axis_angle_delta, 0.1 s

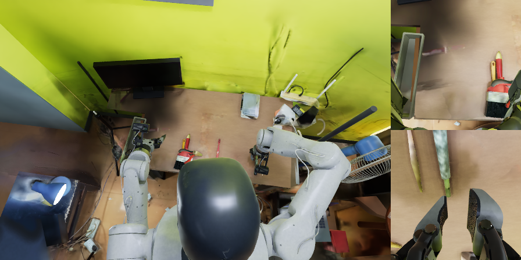R 367 -302 84, -12 3 -99, 25 97 0, 23. L 458 233 284, 81 -14 -57, -16 -99 2, 121. Camera 79 26 1359, 34 0 -94, -4 -100 -1

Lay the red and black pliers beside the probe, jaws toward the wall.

right position: -0.1 3.0 0.1; rotation: 0.21 -0.09 -0.97 2.1; gripper: 2.3
left position: 0.0 0.0 0.0
